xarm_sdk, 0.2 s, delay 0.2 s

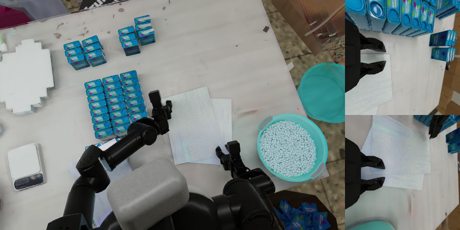R 191 -336 19, 55 -2 -83, -4 -100 0, 30. L 482 -104 32, 56 -16 -81, -6 -99 16, 31. Camera 141 -68 1335, 20 -5 -98, -25 -97 0
right.set_servo_cartesian([190.9, -336.0, 18.7, -180.0, -33.6, -2.1])
right.set_gripper_position(274)
left.set_servo_cartesian([482.4, -104.4, 31.9, 169.1, -34.5, 2.6])
left.set_gripper_position(287)

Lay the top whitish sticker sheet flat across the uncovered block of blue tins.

right.set_servo_cartesian([192.5, -335.8, 18.7, -180.1, -33.6, -2.0])
right.set_gripper_position(273)
left.set_servo_cartesian([482.4, -104.3, 31.9, 169.2, -34.6, 2.6])
left.set_gripper_position(292)
